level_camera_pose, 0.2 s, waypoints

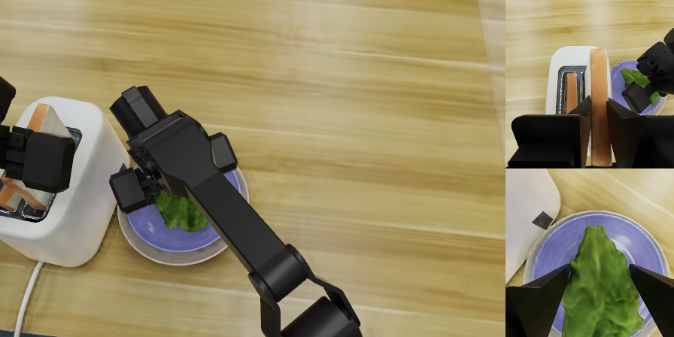R -128 663 311, -15 94 31, 90 1 43, 71. L -284 487 271, 12 85 51, 97 -1 -23, 11. Camera 728, 0 89 45, 100 0 0
R468666328485594531590501543071 L429622318512585551597499477011

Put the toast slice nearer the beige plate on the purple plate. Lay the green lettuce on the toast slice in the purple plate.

R475661332485593533593501537069 L430612317513585551597499477011
